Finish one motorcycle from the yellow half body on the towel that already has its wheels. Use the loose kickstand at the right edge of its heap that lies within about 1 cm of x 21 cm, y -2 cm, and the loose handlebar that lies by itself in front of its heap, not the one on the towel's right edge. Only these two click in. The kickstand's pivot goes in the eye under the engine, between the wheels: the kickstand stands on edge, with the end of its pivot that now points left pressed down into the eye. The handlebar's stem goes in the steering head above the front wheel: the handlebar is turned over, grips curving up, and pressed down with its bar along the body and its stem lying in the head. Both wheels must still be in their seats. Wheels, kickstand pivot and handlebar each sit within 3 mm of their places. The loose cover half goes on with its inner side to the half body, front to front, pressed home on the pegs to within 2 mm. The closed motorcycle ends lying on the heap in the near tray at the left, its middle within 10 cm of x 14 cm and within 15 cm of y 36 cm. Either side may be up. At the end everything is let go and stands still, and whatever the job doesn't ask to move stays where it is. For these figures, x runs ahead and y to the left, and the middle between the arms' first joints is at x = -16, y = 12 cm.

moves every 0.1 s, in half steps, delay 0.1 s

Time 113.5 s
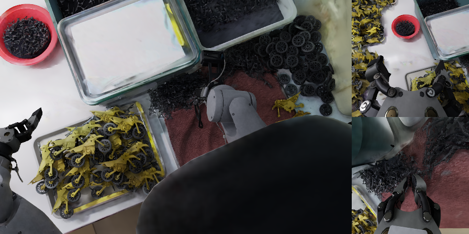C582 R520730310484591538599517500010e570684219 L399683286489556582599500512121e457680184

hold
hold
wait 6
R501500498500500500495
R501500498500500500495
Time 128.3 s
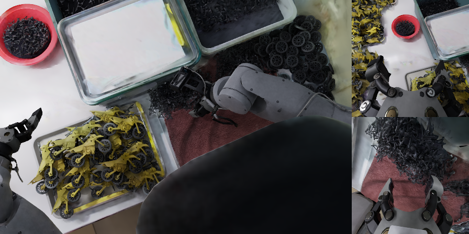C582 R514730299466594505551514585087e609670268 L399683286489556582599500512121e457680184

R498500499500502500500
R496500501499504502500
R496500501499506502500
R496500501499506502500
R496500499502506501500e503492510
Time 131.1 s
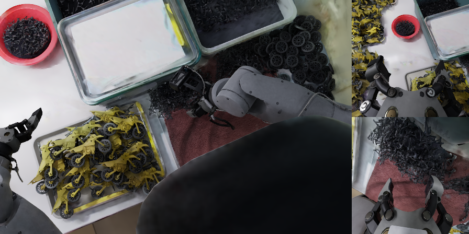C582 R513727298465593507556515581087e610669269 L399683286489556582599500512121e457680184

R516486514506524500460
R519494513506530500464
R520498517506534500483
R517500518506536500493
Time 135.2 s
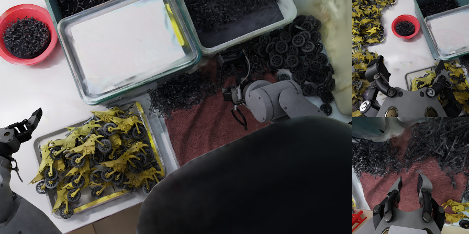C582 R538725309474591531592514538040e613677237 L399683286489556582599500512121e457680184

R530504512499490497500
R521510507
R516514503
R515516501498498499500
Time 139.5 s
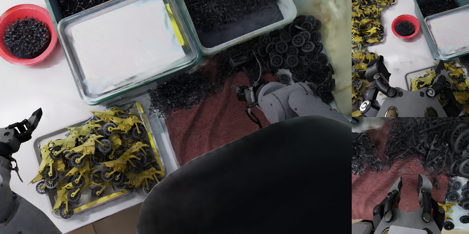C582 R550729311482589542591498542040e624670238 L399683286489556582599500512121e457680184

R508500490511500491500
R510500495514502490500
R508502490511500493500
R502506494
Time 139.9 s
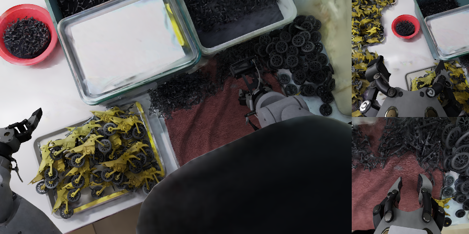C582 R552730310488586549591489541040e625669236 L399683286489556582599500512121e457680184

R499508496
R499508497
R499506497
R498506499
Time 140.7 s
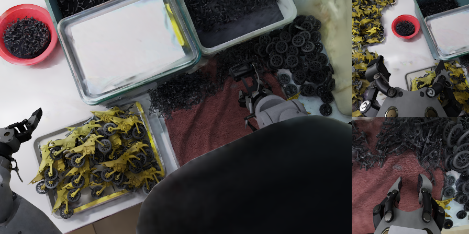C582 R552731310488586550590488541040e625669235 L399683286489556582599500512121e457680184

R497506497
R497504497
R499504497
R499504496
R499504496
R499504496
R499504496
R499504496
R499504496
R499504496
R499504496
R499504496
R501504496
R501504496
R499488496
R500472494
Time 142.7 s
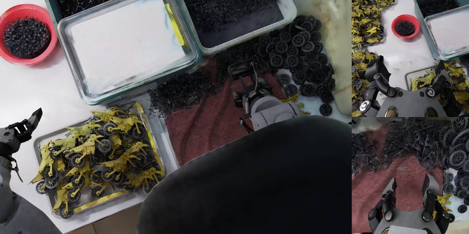C582 R548726311491583555594489532082e620672234 L399683286489556582599500512121e457680184

R461484508508512507518e440536465
R468494506504512506507
R475498511505512504500
R473500510503510503500e445524475
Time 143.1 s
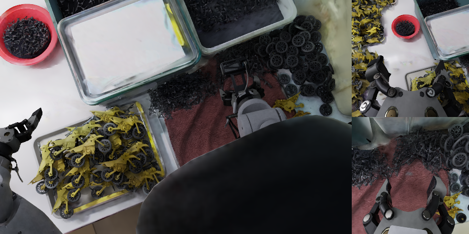C582 R542725311494580559596490524099e612678230 L399683286489556582599500512121e457680184

R482498509504506501500e452518467
R486500504501506503500
R490500505502506501500
R491498508502506501500e465510480
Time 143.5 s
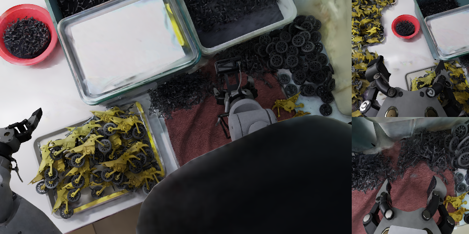C582 R538726312496580560598490520099e603681226 L399683286489556582599500512121e457680184

R489498509e460510474
R489500507501506503500
R491500508502508501500
R494498506
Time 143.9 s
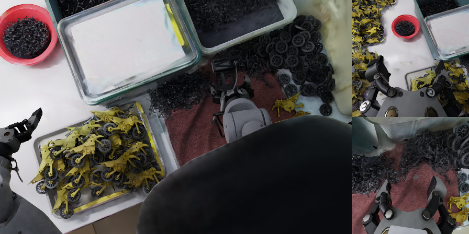C582 R536726313498579561598490516099e597683223 L399683286489556582599500512121e457680184

R496496505e482502485
R501494504e488500485
R503496503
R503494505
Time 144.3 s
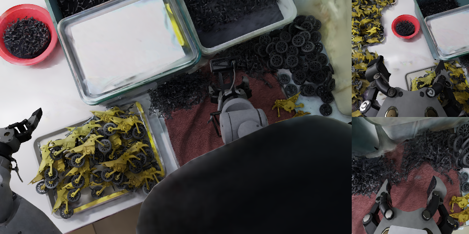C582 R535726313498580561598490516099e595683222 L399683286489556582599500512121e457680184

R503494505
R503494505
R501496504
R501496503
hold
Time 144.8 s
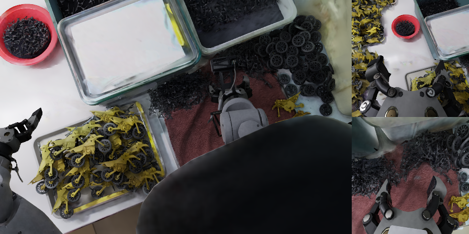C582 R536726313498579561598490516099e595683222 L399683286489556582599500512121e457680184

hold
hold
hold
R499508502
R499512504
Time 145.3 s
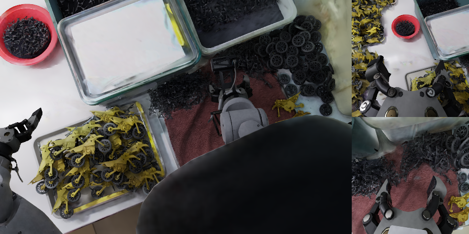C582 R536726314498579562598490515099e595683222 L399683286489556582599500512121e457680184

R499516504
R497510503e487500487
R497510503e484500486
R497512501
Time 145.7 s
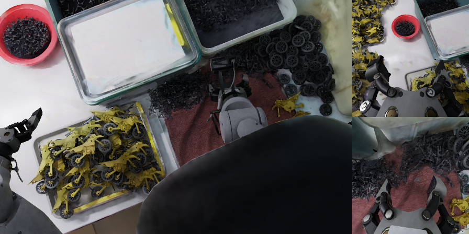C582 R535728315498579562598490516099e593683221 L399683286489556582599500512121e457680184

R500510500
R498508499
R498510499
R498508499
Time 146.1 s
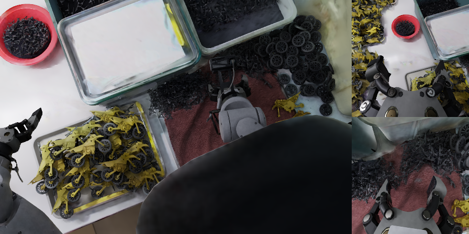C582 R535729315498579562598490515099e592683221 L399683286489556582599500512121e457680184

R498506499
R498506499
R498506499
R498506499
R498506499
R498506499
R498506499
R498506499
R498506499
R498506499
R498506499
R498506499
R498506499
R498508499
R497508501
R497510501
R497510501
R497512501
R497512501
R497514501e490500492
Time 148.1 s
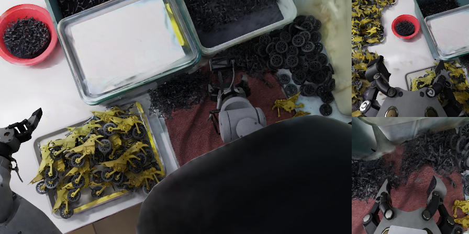C582 R535729315498579562598490515099e592683220 L399683286489556582599500512121e457680184

R497514501e490500492
R497514501
R497514501
R497514501
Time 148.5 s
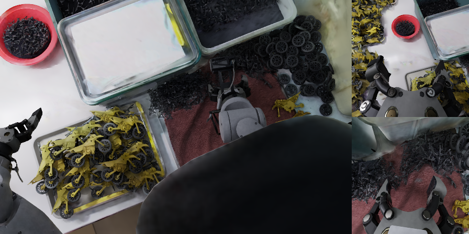C582 R535729315498579562598491515099e591683219 L399683286489556582599500512121e457680184

R497514501
R497514501
R497514501
R497514501
R497514501
R497514501
R497514501
R497514501
R497514501
R497506501
R497500501
R496500501
R494502498
R494504498
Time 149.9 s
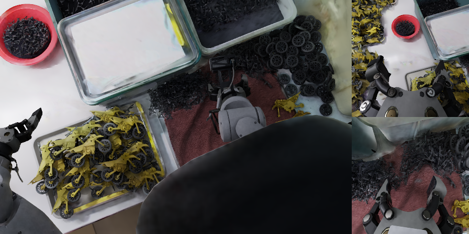C582 R535729315498579562598490515099e591683220 L399683286489556582599500512121e457680184

R496506499
R498506499
R498508499
R498506499
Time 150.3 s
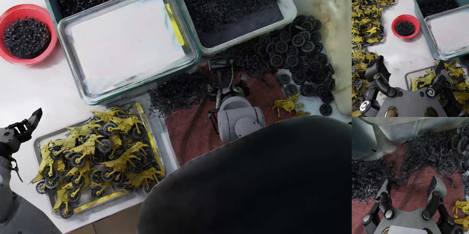C582 R535730315498579562598490516099e591683220 L399683286489556582599500512121e457680184

R498504499
hold
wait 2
R501504498
R501504498
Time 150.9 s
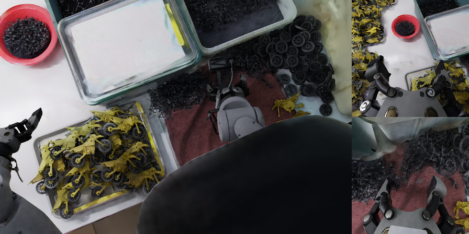C582 R535730315498579561598490515099e591683220 L399683286489556582599500512121e457680184

R501504498
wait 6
R501504498
R499504497
R499504497
R497502497
R497502497
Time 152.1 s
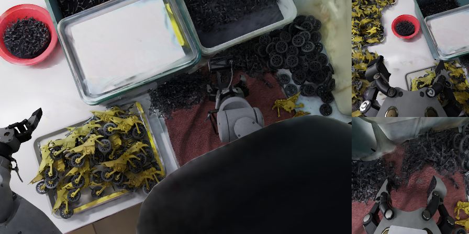C582 R534730315498579562598490515099e590683220 L399683286489556582599500512121e457680184

R495502496
R495502496
R495502496
R495502496
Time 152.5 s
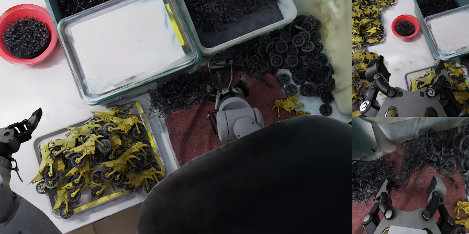C582 R534730315499579562598490515099e590683220 L399683286489556582599500512121e457680184

R495502496
R495502496
R495502496
R495502496
R495502496
R495502496
R495502496
R495502496
R495502496
R495502496
R495502496
R496502494
R496502494
R494500494
R494500494
R496500494
R496500494
R496500494
R496502494
R496502494
R495502496
R495500496
R496502494
R497502497
R497502497
R495502496
R495500496
R497500497
R499500497
R501498498
R503498499
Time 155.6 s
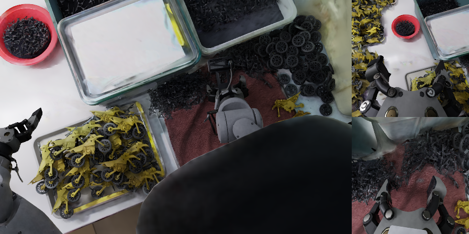C582 R534730315499579562598490515098e590683219 L399683286489556582599500512121e457680184

R504498499
R506500500
R506500502
R504502501
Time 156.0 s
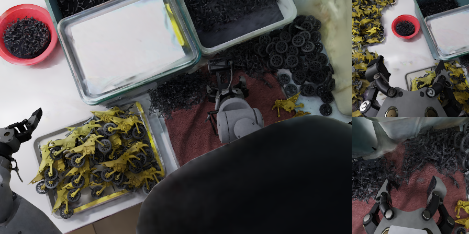C582 R534730314498579561598491515099e591683219 L399683286489556582599500512121e457680184

R504502501
R504504501
R504504501
R504504499
R504504499
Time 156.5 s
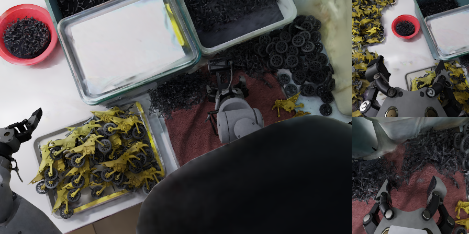C582 R534730315498579562598491515099e591683219 L399683286489556582599500512121e457680184

R504504499
R504504499
R504504499
R504504499
R504504499
R504504499
R504504499
R504504499
R506504500
R504504499
R504504499
R503500499
R500498500
R501492498500498500500
R501484498500496500500
R499484502501480498500
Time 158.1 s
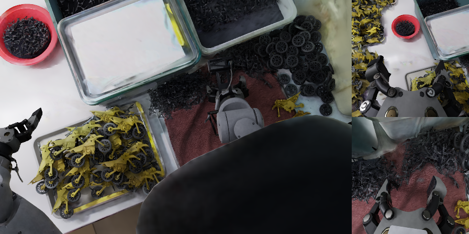C582 R534730314498579561598490516099e591683220 L399683286489556582599500512121e457680184

R499488510501468496500
R504492512502464494500
R506494513503464492500
R507498511501466492500
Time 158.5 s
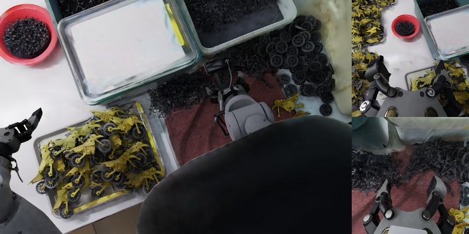C582 R532728315485579559592489537099e598682223 L399683286489556582599500512121e457680184

R508502509500468494500
R508500509501482496500
R507498511503496497500
R501498509
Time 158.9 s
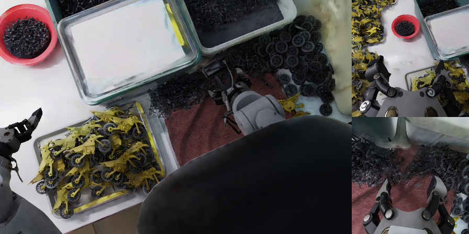C582 R533729316479581555584486553099e604681227 L399683286489556582599500512121e457680184

R500496506
R500492506
R500492506
R500492506
R500492506
R500492506
R501494504
